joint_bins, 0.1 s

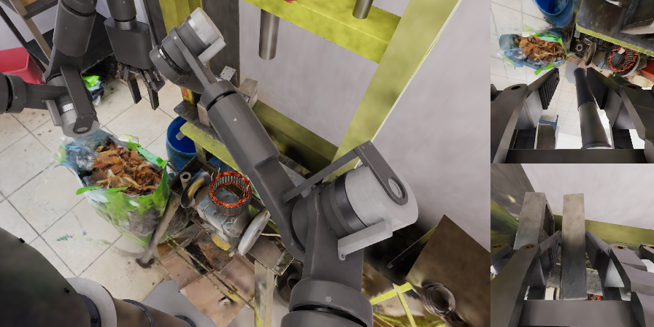R joints -16 110 24 -58 28 87 58, 599 99 1065, 60 8 -80, 15 -99 1, 33. L joints -137 -97 119 -105 -45 149 -79, 436 257 1092, -13 -4 -99, 27 -96 0, 43. Camera 181 -251 1654, 41 31 -86, 62 -79 0

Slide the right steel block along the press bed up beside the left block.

128 128 128 128 128 128 128 0 128 128 128 128 128 128 128 154
